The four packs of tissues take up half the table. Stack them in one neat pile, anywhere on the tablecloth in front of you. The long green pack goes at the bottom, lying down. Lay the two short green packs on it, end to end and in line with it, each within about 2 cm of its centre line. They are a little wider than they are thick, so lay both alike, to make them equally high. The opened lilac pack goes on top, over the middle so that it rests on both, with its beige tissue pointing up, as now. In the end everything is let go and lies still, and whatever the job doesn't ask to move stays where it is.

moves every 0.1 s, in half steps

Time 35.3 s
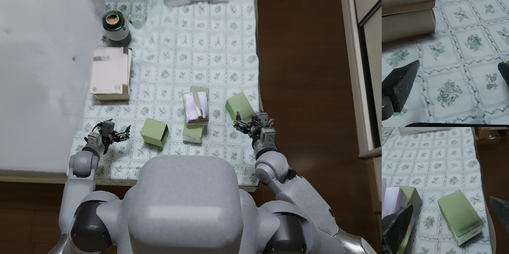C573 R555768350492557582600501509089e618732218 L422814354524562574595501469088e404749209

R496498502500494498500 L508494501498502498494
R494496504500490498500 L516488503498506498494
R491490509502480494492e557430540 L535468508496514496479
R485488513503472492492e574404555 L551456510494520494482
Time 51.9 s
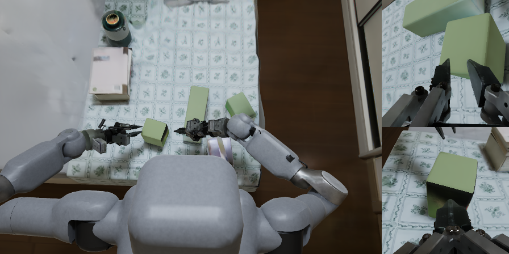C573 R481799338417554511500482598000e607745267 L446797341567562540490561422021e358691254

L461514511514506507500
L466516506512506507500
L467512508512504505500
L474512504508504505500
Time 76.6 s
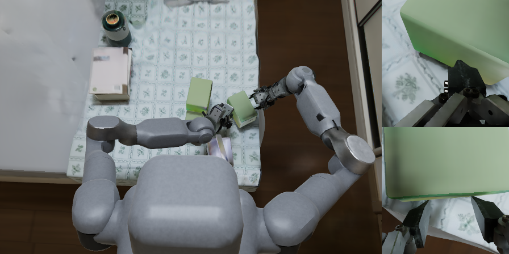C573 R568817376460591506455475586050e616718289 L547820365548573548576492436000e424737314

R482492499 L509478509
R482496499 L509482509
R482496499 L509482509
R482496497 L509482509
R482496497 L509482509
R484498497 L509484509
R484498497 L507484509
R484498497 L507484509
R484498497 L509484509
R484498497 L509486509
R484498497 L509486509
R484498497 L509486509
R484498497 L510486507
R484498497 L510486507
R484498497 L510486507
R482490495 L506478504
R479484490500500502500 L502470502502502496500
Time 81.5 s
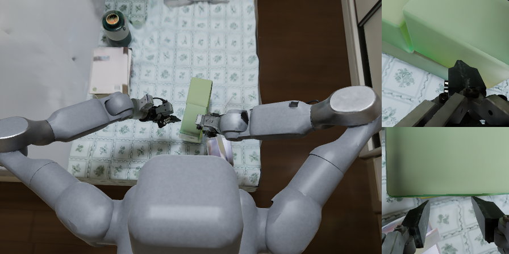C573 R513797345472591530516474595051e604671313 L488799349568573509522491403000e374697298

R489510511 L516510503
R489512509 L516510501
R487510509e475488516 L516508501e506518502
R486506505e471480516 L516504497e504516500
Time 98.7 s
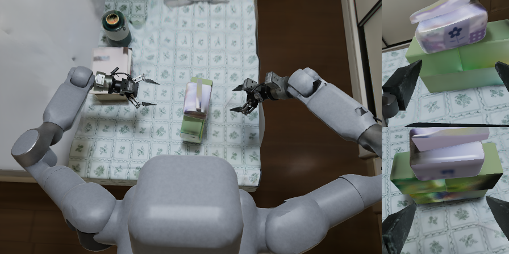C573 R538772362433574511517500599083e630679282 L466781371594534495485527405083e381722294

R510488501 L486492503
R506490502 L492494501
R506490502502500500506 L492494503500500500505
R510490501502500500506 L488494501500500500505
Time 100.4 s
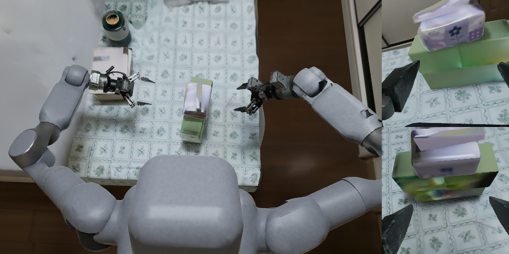C573 R541769362433574512517499599089e631678279 L462779372594534495485527405088e380721294

hold
hold
hold
hold
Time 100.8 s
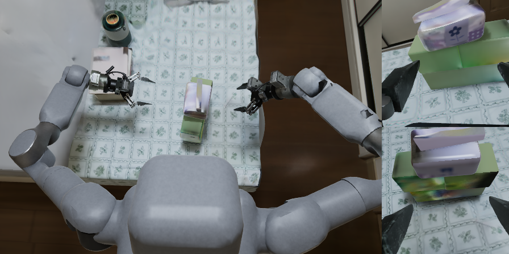C573 R541769362433574512517499599089e631678279 L462779372594534495485527405088e380721294

done
